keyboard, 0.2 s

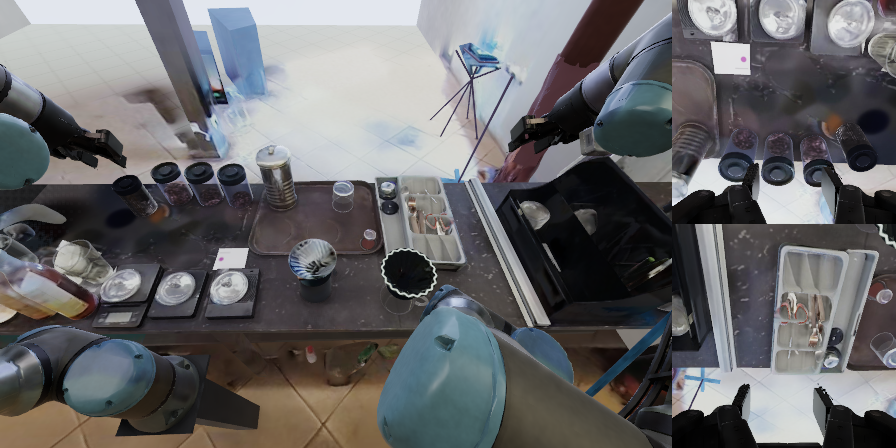R 411 349 500, -3 88 47, -100 -2 -2, 54. L -475 370 463, -2 91 42, -100 0 -6, 54. Camera 772, 1 78 63, 100 -1 0

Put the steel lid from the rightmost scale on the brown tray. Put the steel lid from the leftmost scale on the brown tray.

R> a55 f17 w7 k3 q2 j1 x12 L> a28 f48 s12 k5 q3 x12
